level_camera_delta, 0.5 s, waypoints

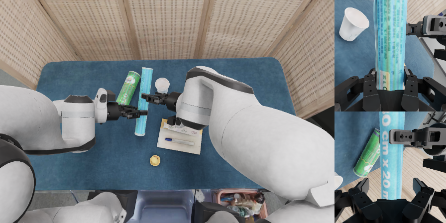R -74 676 330, -81 41 43, -57 -71 -40, 78. L -115 732 281, 86 48 18, 49 -67 -56, 40. Camera 878, -1 93 36, 100 1 0

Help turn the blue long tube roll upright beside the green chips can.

R474513513500500500500 L500500500500500500460
